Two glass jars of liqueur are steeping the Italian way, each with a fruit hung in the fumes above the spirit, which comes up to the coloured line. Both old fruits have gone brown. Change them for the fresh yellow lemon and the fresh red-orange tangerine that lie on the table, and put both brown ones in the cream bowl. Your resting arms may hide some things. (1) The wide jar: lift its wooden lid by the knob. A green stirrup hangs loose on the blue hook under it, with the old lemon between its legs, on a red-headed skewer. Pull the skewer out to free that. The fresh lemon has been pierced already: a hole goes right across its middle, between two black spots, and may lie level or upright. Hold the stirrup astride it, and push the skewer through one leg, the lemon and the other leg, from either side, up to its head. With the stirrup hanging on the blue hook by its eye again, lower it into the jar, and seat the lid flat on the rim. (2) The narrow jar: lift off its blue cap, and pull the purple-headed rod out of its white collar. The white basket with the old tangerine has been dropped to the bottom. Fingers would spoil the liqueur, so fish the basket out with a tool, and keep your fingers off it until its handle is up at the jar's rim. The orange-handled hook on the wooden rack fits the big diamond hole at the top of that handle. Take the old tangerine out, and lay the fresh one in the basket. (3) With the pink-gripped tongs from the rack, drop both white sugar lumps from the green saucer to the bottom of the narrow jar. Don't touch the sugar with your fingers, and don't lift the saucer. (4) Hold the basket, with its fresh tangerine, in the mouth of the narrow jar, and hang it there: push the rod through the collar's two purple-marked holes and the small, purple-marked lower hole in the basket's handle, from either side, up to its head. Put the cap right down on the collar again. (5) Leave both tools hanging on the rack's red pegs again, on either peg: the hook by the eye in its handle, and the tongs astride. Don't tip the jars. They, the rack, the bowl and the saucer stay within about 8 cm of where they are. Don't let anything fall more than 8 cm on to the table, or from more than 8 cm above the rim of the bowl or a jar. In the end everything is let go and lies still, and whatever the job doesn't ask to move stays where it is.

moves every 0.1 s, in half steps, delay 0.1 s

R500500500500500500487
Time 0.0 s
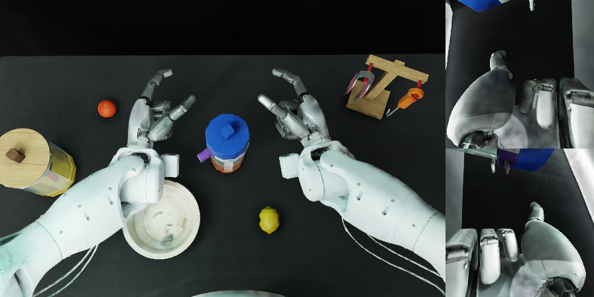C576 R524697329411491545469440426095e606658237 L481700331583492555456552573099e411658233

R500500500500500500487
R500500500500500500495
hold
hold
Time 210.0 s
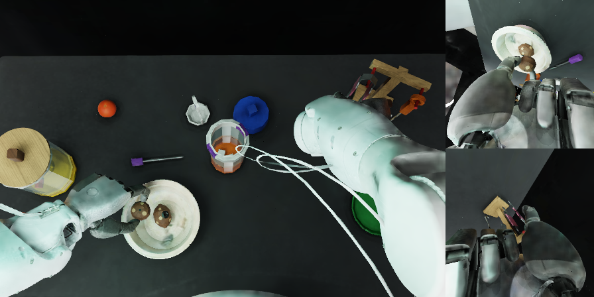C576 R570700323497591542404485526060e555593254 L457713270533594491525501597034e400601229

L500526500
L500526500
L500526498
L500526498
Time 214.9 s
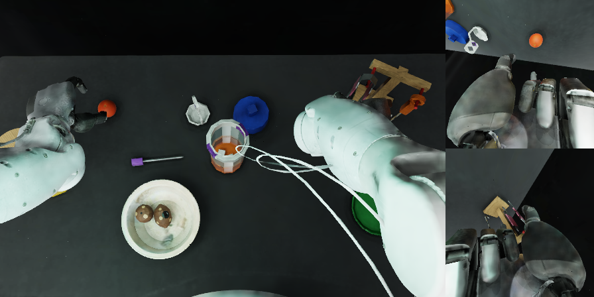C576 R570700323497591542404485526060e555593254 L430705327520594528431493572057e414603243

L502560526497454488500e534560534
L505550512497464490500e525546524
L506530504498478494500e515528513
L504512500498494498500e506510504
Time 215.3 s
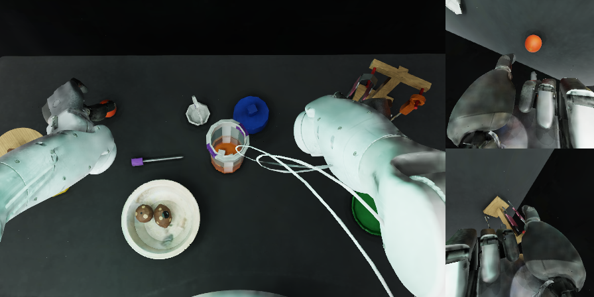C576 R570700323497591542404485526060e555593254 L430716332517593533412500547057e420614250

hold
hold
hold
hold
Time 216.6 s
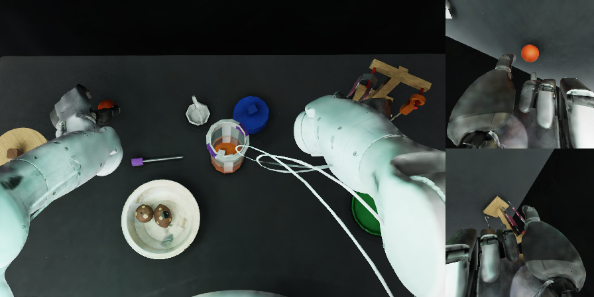C576 R570700323497591542404485526060e555593254 L430724332517593533411500546057e425619253

L502514500e520504507
L502512500e521502509
L502506500
L500506500
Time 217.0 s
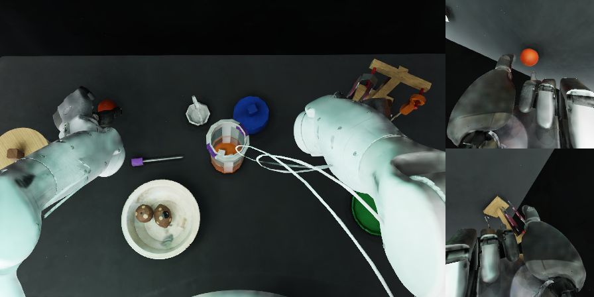C576 R570700323497591542404485526060e555593254 L431727333518593533411501546057e428621254

L500508500
L502510500
L502508500
L502506500e514502505
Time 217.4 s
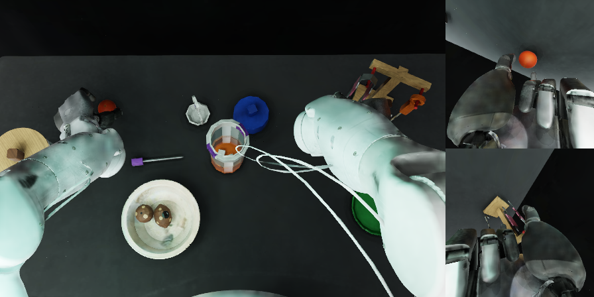C576 R570700323497591542404485526060e555593254 L430729332517593533411500546057e429623254

L502506500e516502505
L502506502
L500508500
L500506500
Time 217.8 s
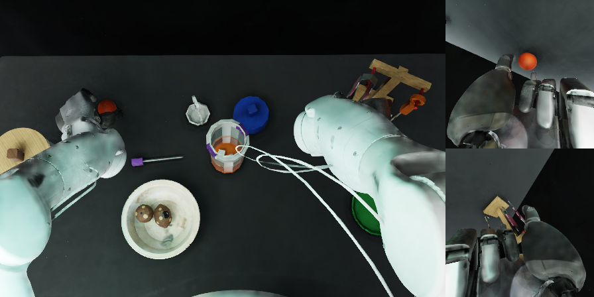C576 R570700323497591542404485526060e555593254 L431730333517593533411500546057e431623255

L502506500
L502506500
L502508500
L502508500
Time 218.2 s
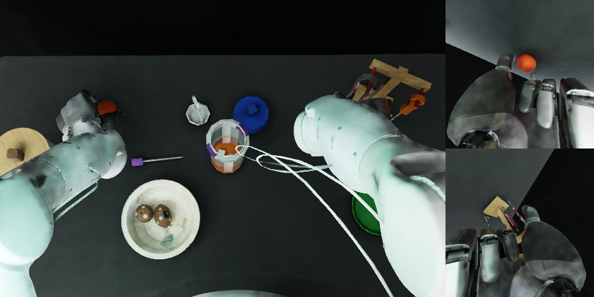C576 R570700323497591542404485526060e555593254 L431731333517593533411500546057e431625255

L502506500
hold
Le510498503
Le510496503
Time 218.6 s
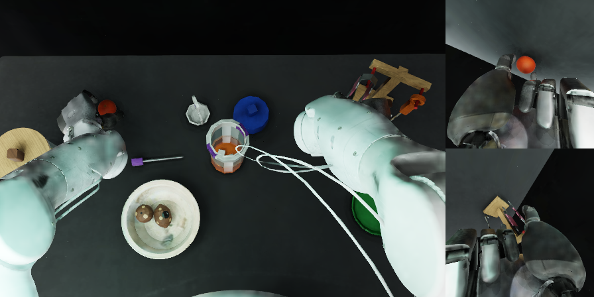C576 R570700323497591542404485526060e555593254 L431732332517593533411500546057e431626255

hold
hold
hold
hold
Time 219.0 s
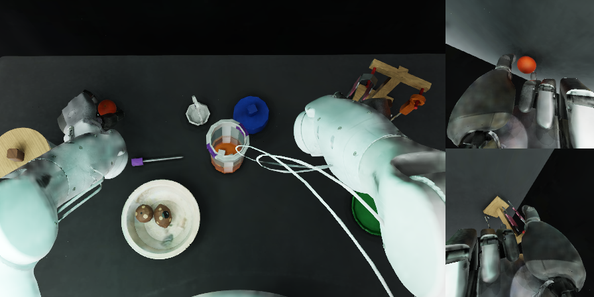C576 R570700323497591542404485526060e555593254 L431732333517593533411500546057e432625256

hold
hold
hold
L500500500500500500460
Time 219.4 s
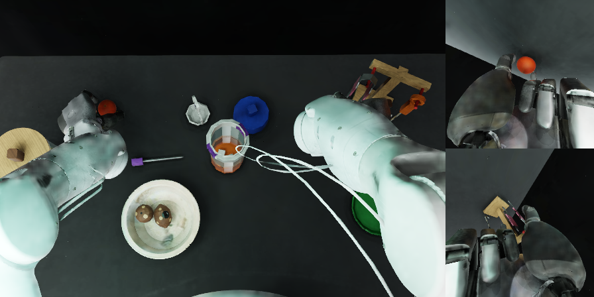C576 R570700323497591542404485526060e555593254 L431732333517593533411500546057e432625256

L500500500500500500460
L500500500500500500466
L500500500500500500470
L500500500500500500470
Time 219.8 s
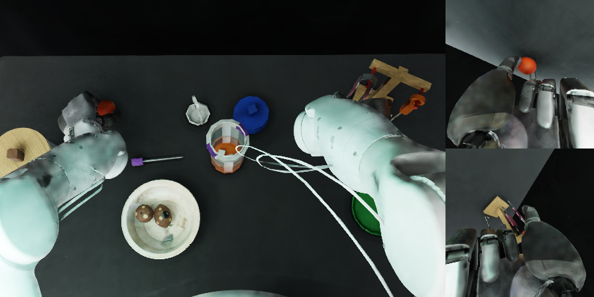C576 R570700323497591542404485526060e555593254 L431732333517593533411500546033e432625256

L500500500500500500470
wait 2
L500490500
L500482500
L498470500
L496460498
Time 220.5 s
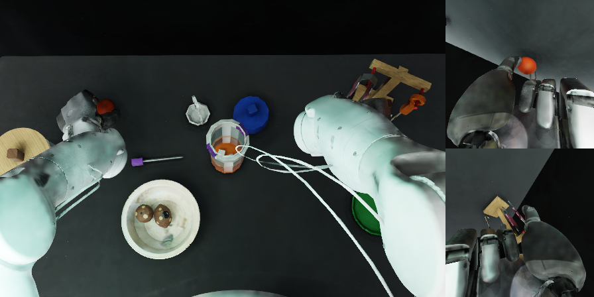C576 R570700323497591542404485526060e555593254 L431729332518593532411501546033e432623256

L496464500
L496476500502498500490
L498488500
hold
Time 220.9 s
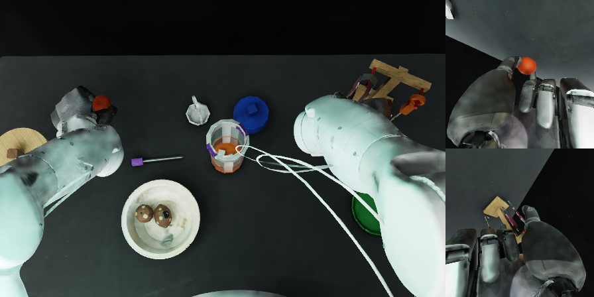C576 R570700323497591542404485526060e555593254 L431723332518593533411500546033e431617255

hold
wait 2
L510500507500506500490e500504500
L534498526504522498490e500512502
L569496544510544495490e502524502
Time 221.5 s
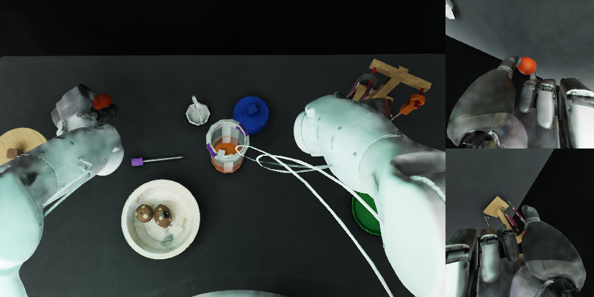C576 R570700323497591542404485526060e555593254 L433723334519592533413500550033e431618255

L595492552514562495490e502532502
L611492545514572495490e502540502
L615494527512578497490e502546500
L604500505510582499490e500548498
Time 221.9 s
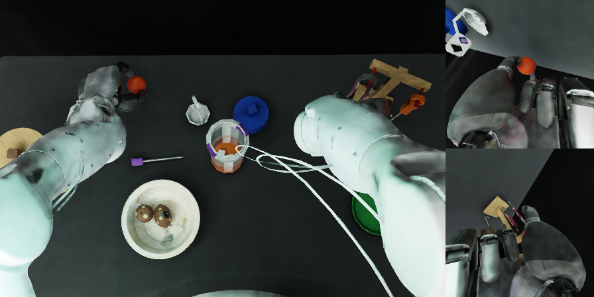C576 R570700323497591542404485526060e555593254 L454721344537588528446496584033e431625255

L585508485508578502490e500550496
L560518468502570504490e502546494
L537522456498562506490e502542494
L519522455496550506490e500534494
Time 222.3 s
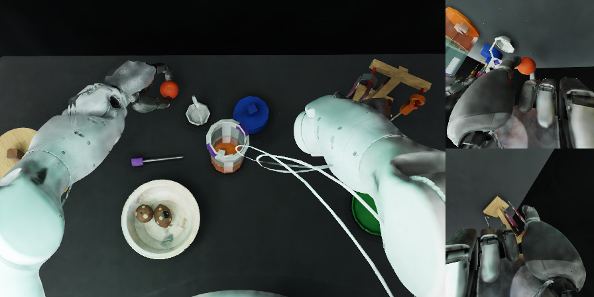C576 R570700323497591542404485526060e555593254 L470723340546589507500492600033e431634254

L504520462494534506490e500528494
L500514476496520504490e500516496
L499506492498508500490e502508498
hold
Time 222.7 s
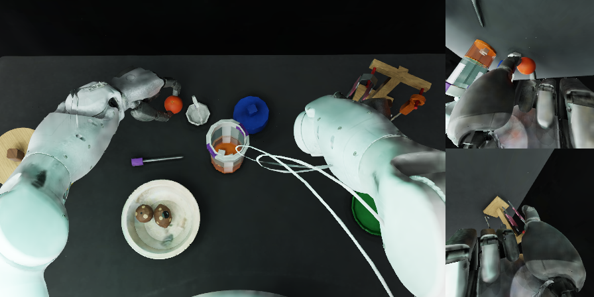C576 R570700323497591542404485526060e555593254 L471726334543590495522495597033e431639254

hold
hold
hold
L510500495
L521500491
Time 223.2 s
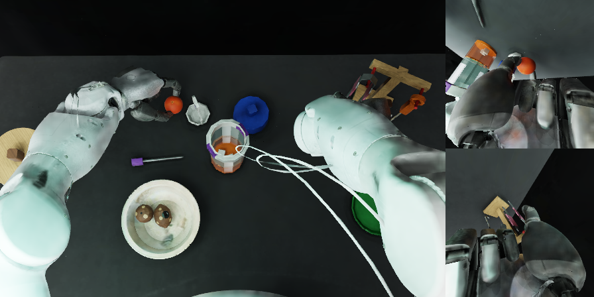C576 R570700323497591542404485526060e555593254 L472726333544590494523495597033e432639254

L522498495
L522500495
L522500495
L524500496
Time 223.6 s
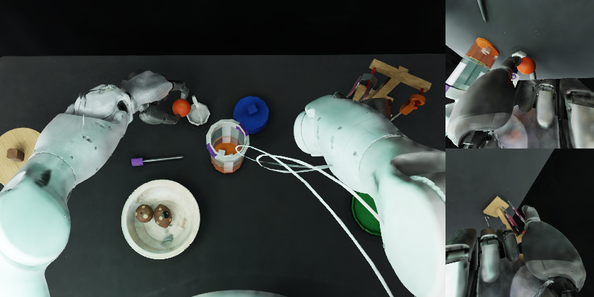C576 R570700323497591542404485526060e555593254 L476727332544590494523495597033e432638254

L522500495
L520502495e496502498
L518504497e496506498
L516508495
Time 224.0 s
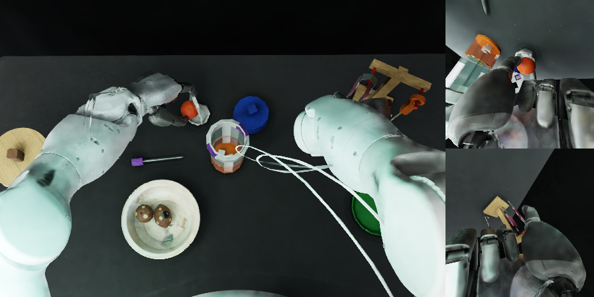C576 R570700323497591542404485526060e555593254 L481727331543590494523495597033e432637254

L516510495
L516510497
L512512499
L510514501
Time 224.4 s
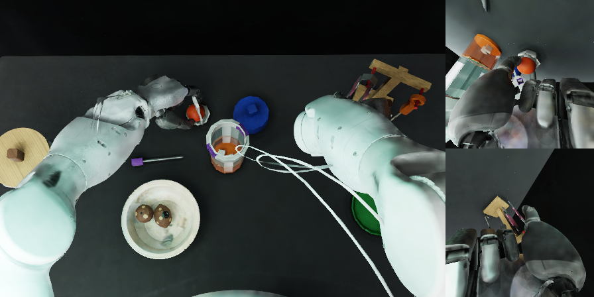C576 R570700323497591542404485526060e555593254 L484729329544590494523495597033e434639254

L506508500
hold
L500500502500498500525
L498500502500498500525
